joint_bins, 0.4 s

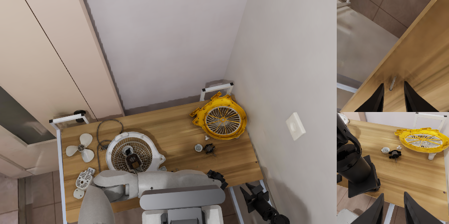R joints 52 1 -27 133 0 -13 47, 261 -298 171, 80 38 -46, 43 -90 0, 27. L joints 43 12 -96 -94 -74 -41 65, 318 -199 17, 15 -15 -98, 72 70 0, 27. Camera 60 27 1429, 42 -2 -91, -8 -100 -1

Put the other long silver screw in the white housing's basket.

128 128 128 128 128 128 128 79 128 128 127 130 126 128 125 76
